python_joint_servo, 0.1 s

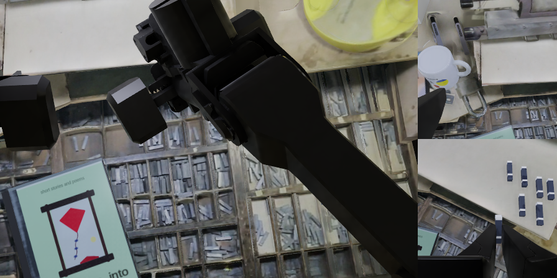R joints 33 105 88 -34 2 1, 414 33 158, 54 31 -78, 51 -86 1, 3. L joints -1 70 74 -45 1 -1, 349 224 276, 76 -2 -65, -1 -100 2, 86. Camera 98 12 797, 33 -2 -94, -5 -100 0
right.servo_j([0.575, 1.837, 1.532, -0.593, 0.028, 0.022])
right.gripper.move(0.003)
left.servo_j([-0.010, 1.214, 1.285, -0.779, 0.011, -0.014])
left.gripper.move(0.086)

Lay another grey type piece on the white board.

right.servo_j([0.565, 1.951, 1.726, -0.761, 0.019, 0.016])
right.gripper.move(0.000)
